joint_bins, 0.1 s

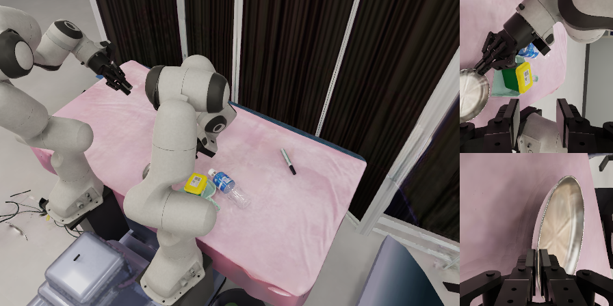R joints 21 29 4 -127 41 113 68, 299 35 42, -69 37 -62, -53 32 79, 4. L joints 25 -25 11 -151 -44 88 0, 315 250 322, 5 -86 -50, 3 -50 86, 30. Camera -312 -667 1160, 53 37 -76, 58 -82 0

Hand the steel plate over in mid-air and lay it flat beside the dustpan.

128 128 128 128 128 128 128 1 128 128 128 129 128 128 128 89
